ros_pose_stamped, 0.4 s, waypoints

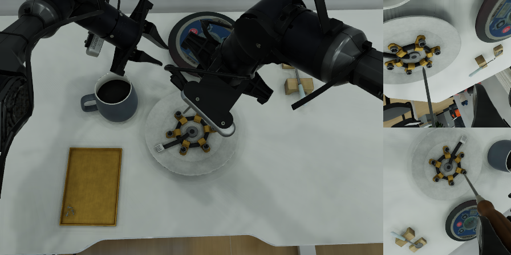R 336 -27 293, 23 20 -95, 53 79 30, 21. L 473 64 179, 0 -65 -76, 84 -42 35, 29. Camera 8 34 863, 41 -4 -91, -5 -100 2
right_pose: {position: {x: 0.3362, y: -0.0268, z: 0.2929}, orientation: {x: 0.292, y: 0.944, z: 0.133, w: 0.083}}
right_gripper: {position: 0.0205}
left_pose: {position: {x: 0.4731, y: 0.0639, z: 0.1793}, orientation: {x: 0.826, y: 0.447, z: -0.166, w: 0.301}}
left_gripper: {position: 0.0290}

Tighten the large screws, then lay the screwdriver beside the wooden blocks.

right_pose: {position: {x: 0.3619, y: -0.0038, z: 0.2892}, orientation: {x: 0.312, y: 0.943, z: 0.098, w: 0.059}}
right_gripper: {position: 0.0096}
left_pose: {position: {x: 0.4784, y: 0.0725, z: 0.1705}, orientation: {x: 0.826, y: 0.456, z: -0.156, w: 0.293}}
left_gripper: {position: 0.0299}
